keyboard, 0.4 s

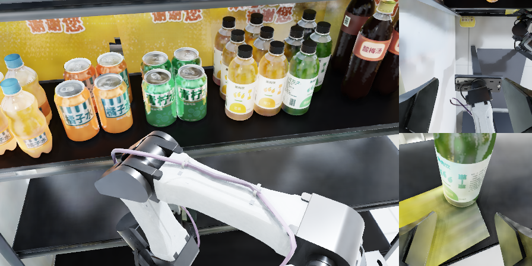R -59 740 501, 21 20 96, 98 -6 -20, 80. L -359 175 300, -9 89 45, 98 0 18, 87. Camera 486, 0 69 73, 100 0 0

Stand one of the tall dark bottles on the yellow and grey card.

R> a2 r44 s35 q5 x1
